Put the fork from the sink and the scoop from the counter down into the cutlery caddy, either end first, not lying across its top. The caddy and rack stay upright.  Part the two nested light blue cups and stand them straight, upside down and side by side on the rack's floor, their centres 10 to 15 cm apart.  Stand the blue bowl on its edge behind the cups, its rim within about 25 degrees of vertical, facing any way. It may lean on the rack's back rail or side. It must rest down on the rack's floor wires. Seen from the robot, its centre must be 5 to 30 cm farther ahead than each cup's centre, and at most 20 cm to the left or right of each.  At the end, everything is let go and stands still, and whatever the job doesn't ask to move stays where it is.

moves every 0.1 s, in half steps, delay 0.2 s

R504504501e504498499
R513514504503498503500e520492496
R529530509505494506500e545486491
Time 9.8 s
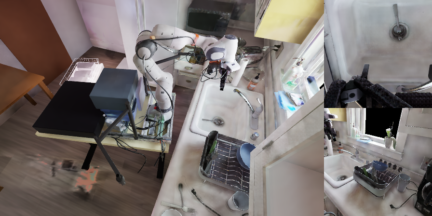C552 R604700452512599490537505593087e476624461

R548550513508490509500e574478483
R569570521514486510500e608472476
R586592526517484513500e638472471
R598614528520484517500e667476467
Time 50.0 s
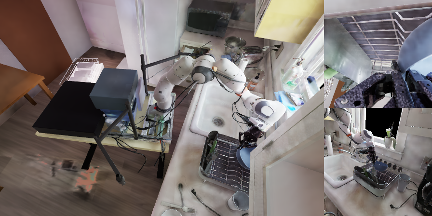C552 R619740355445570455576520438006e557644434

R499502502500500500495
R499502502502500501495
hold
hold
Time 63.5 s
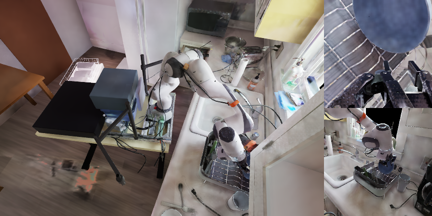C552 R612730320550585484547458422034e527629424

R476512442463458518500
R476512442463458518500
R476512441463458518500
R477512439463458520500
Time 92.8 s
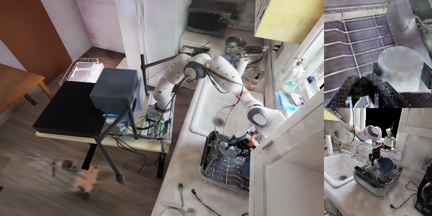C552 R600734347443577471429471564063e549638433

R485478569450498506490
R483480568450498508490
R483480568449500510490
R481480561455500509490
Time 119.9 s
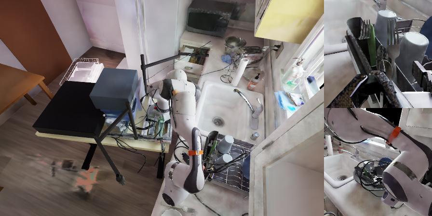C552 R566727330569539561569489429054e520649394

R454352467498500499531
R462376474498500501521
R479426485499498502512
R494464494
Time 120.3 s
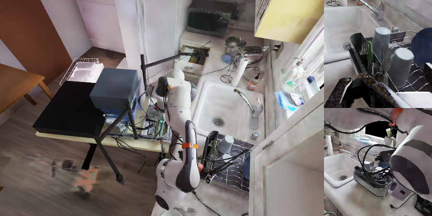C552 R559705324570539560568488428085e516647394

R502488501
R504496501
R504498501
hold
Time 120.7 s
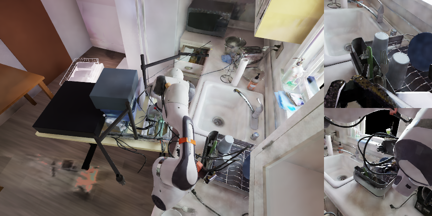C552 R557701324569540560569489428087e514647394

hold
hold
hold
hold
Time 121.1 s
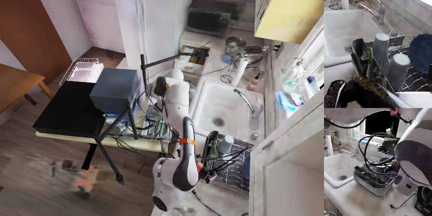C552 R558701324569539561569489429087e514647394

hold
hold
hold
hold
hold
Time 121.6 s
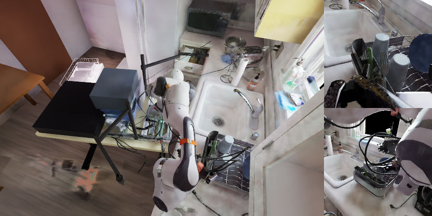C552 R558701323569540561569489429087e514647394

hold
hold
hold
hold
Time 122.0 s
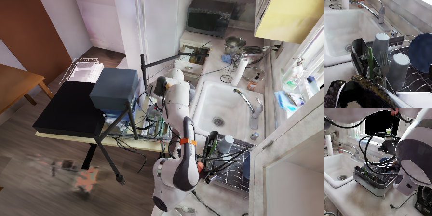C552 R558701323569540561569489429087e514647394

hold
hold
hold
hold
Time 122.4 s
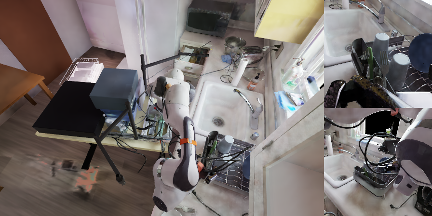C552 R558701323569540561569489429087e514647394

done
